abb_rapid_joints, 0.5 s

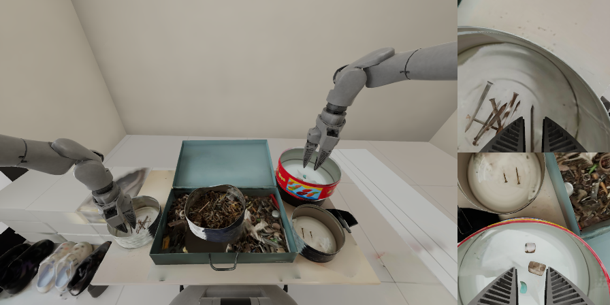R joints 64 -42 -134 -62 3 57 58, 564 -314 229, 3 2 -100, 34 94 3, 33. L joints -60 65 153 -89 20 -30 -38, 414 429 20, 0 0 -100, -55 84 0, 20. Base. Camera 45 24 682, 80 0 -60, 0 -100 0
T_ROB_R: MoveAbsJ [63.6,-42.2,-134.1,-62.4,2.7,56.7,58.3], vmax, fine, tool0;
T_ROB_R: g_MoveTo 32.6;
T_ROB_L: MoveAbsJ [-59.9,65.3,152.7,-88.5,20.4,-29.7,-37.5], vmax, fine, tool0;
T_ROB_L: g_MoveTo 20.4;
Set_base [0.0,0.0,0.0];

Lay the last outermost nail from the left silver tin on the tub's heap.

T_ROB_R: g_MoveTo 33.5;
T_ROB_L: MoveAbsJ [-59.2,64.9,152.4,-88.0,20.5,-29.7,-37.0], vmax, fine, tool0;
T_ROB_L: g_MoveTo 20.3;
